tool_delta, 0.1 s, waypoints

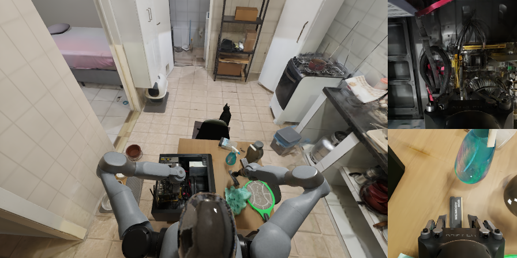R 341 1191 616, -15 91 40, 94 0 33, 44. L -87 1169 496, 0 99 16, -100 1 -2, 11. Camera 1241, 1 74 67, 100 -2 0

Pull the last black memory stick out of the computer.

R500501482501500501501 L500500500501500500499
